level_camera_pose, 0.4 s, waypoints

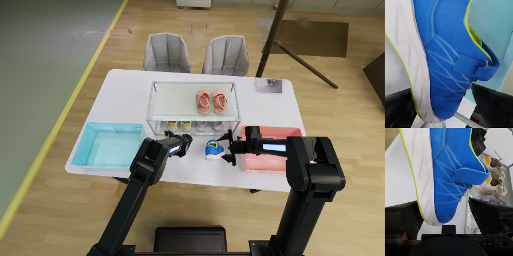R 124 719 254, -77 61 20, -13 -45 88, 61. L -203 814 283, -80 54 25, -55 -83 2, 62. Camera 859, 0 89 45, 100 0 0
R531680313423561520487455588061 L449703321420554525445417502062

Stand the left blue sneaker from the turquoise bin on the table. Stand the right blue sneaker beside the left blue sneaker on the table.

R531678315422559522487450586020 L448703321419552525446416501021
